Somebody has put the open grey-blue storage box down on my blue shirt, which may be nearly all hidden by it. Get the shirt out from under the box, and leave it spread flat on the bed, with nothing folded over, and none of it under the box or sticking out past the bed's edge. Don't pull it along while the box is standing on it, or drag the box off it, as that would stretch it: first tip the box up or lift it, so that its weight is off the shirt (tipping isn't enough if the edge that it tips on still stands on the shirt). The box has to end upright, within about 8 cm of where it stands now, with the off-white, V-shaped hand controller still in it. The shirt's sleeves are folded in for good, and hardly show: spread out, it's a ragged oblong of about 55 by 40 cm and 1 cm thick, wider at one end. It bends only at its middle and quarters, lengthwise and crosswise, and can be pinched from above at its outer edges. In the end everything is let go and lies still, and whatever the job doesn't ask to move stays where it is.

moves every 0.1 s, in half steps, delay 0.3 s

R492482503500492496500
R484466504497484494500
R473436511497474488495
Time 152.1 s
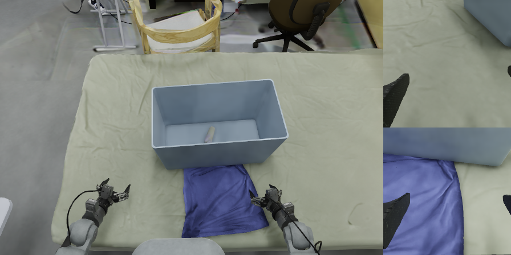C562 R575810338476561575596505527101e592742193 L412803344521556580596503472100e384733198

R467416514494466485495
R462402519496462482493
R462404519498462484500
R460408517496462484494e594426577
R464408516496464482500e595412589
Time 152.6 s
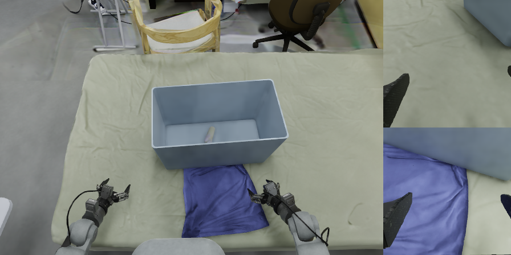C562 R568796339466568565587497549096e605734201 L412803344521556580596503472100e384733198

R461410515496462482494
R459414511494462485500
R463412514494462483494e561392605
R464410516496462482500e549388609
R470418518496462480494
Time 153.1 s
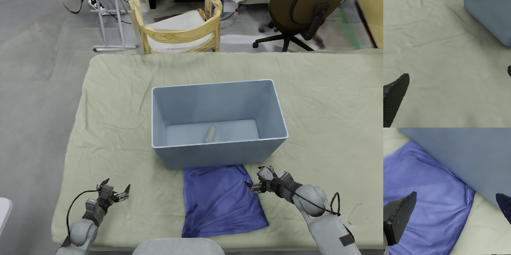C562 R559776342457575550569491572088e623718218 L412803344521556580596503472100e384733198

R468424522494464483500
R462430535496464484494
R464436539494460481500e487456628
R458442553494458481495e470480649
R454448566493458479500e453486661
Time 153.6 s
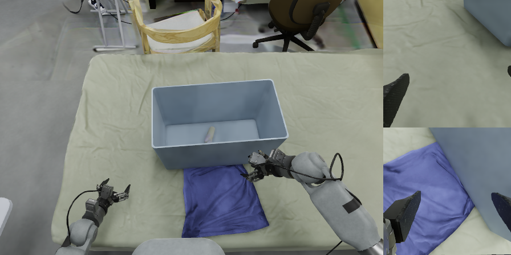C562 R549758345455583532541488590080e631701244 L412803344521556580596503472100e384733198

R466462554498474486500
R475484547499482492500
R481502541497482490500
R471502542495482493500e464470571
R480500537497488494500e474460553
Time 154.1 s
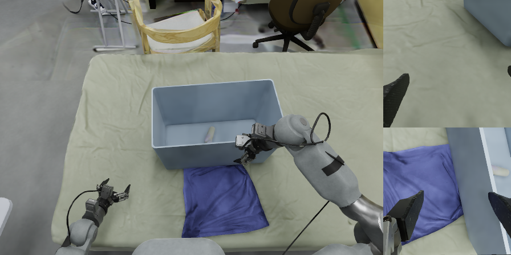C562 R540748355460590515512489599075e624697272 L412803344521556580596503472100e384733198

R495502527499494494500
R492504519498494496500
R492506517498492496500
R492506517500494498500e488466522
R493504513500496498500e494458517
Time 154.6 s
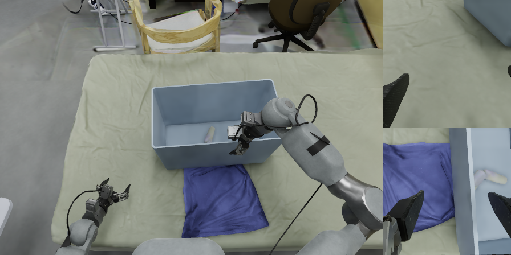C562 R534748363463593508499491600075e617692285 L412803344521556580596503472100e384733198

R502504514499496494500
R496504515500496496500
R493506513498496498500
R499504506e493478511
Re498478504
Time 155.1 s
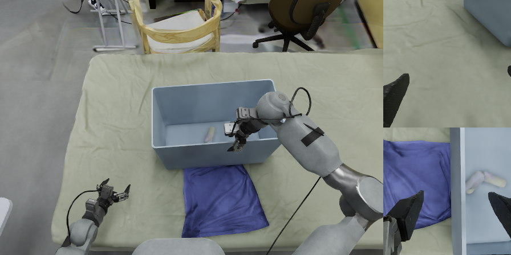C562 R532749367465593506494492599075e614686290 L412803344521556580596503472100e384733198

R504500502
R504502500
hold
hold
hold
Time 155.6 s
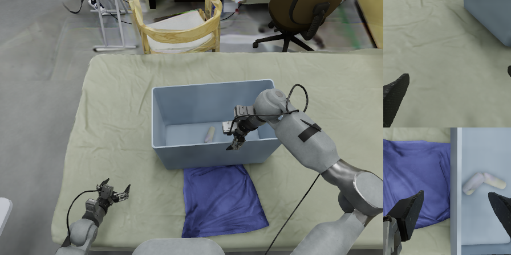C562 R531749368465594505493492599075e613684292 L412803344521556580596503472100e384733198

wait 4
R494514503500500500491
R489528505500500500491
R478552505500498500482
R475568507500498500487e484508518
R484548502498500498491e488496514
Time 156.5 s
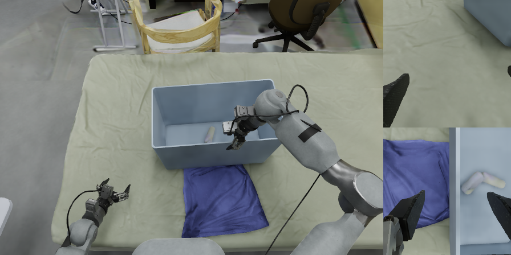C562 R531752369465594505493492599068e612685292 L412803344521556580596503472100e384733198

R490542499498500498488
R483542506500500500490
R482550498498500500489
R486542498498500498493
R492520501500500500460
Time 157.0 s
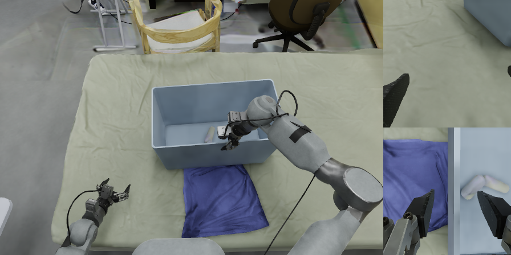C562 R527762370465594505493492599050e610686295 L412803344521556580596503472100e384733198

R494508501500500500460
R498502500500500500470e498492502
R500500500500500500490
R500500504502500500495
R498500504502500500495
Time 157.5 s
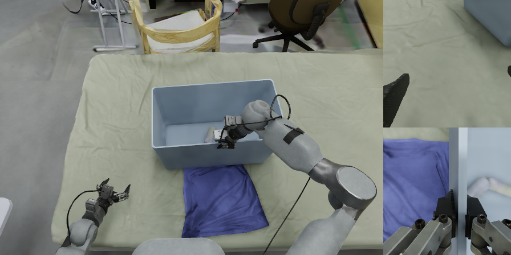C562 R525769370465594504493493599008e608689296 L412803344521556580596503472100e384733198

R498498504502500500495
R500492514496500498495 L522508499494498501495
R499484526492500499495 L542516499488494501495
R498476536490500499495 L569516502486494500487
R497472541490500499495 L577518505484494500489
R497470543490502499495 L579518505484494500492
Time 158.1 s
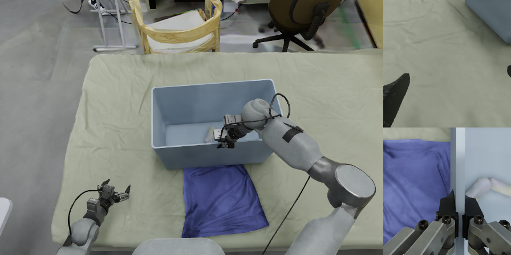C562 R525768371466594502492495600006e606688298 L414805344519559578597503474098e385734199

R497480529494502501495e469466526 L551506506492498499500
R498478531494502501495e469462524 L551506506492498501490e504518532
R500472534494500499495 L557518501484494504490e509526543
R499468542494502499495 L583520502482494500492
R500476530 L555508505492496499500
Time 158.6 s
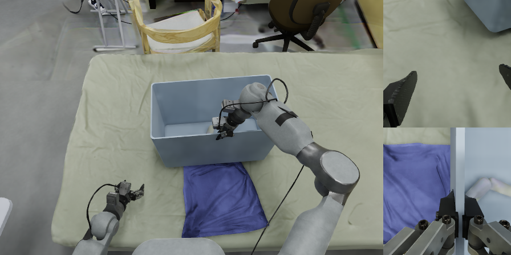C562 R524763379466594494492504600006e596683306 L428811344513570570598502480084e392744205

R498476532498502500495 L553508506492496499490e494512547
R499468540e455468524 L557520501484494502490e464498583
R496464549498502500495e441464527 L579522503482496502493
R500470536 L549512502490500503500
R501468538 L551514502490498501490e496506563
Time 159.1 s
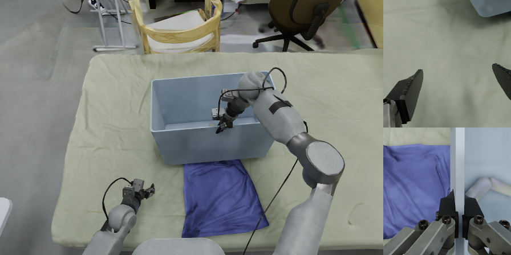C562 R523760384467594489492509599006e588680312 L442815343509578562599500486072e395749214

R499462544 L554522499484494502490e506510582
R492458553 L575522505484496502492
R495464539e442464517 L547512506490498501500
R502468532e449458512 L549516502488496501490e525512555
R510470531 L551524502484494504490e536516568
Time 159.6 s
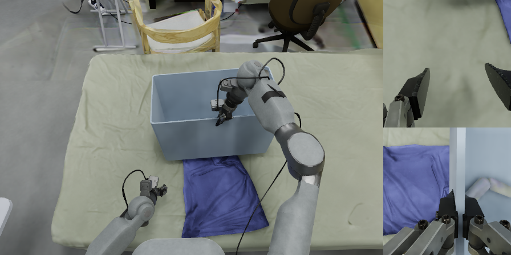C562 R523756393467594487492511599007e575676317 L458820343504586550600500492059e395752235

R509470537 L575524505484494502493
R501470528e448468506 L545516505490496501500
R500474520e460468505 L541522503494498501500e516500546
R514480514 L535530504496498502500e508492551
R516480516 L543528503496500502500
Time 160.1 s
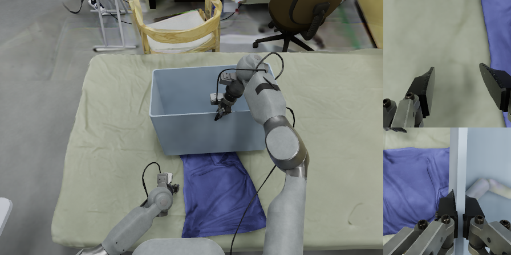C562 R522754397466593487492511599007e565672320 L470824343502591541600500496049e404757247

R502474518 L534524500
R498472516 L528520501496500500500e507492539
R497478512 L520518502e493484545
R497488504 L511512509
R498496500e488496501 L508512503
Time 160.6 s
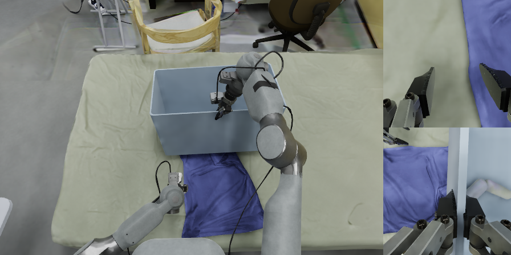C562 R523753398468594488493511599008e561669320 L479830343501593537600500497049e409757256

Re488498501 L512512501e493486529
R504502502 L512510503e490482535
R504500502 L509508505
L508510501
L508508499e498492514
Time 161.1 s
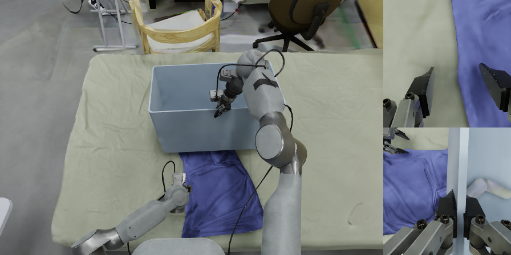C562 R522751399467594489492509599008e560667320 L483833344501593537600500498049e409755263

Le494492515
hold
hold
hold
hold
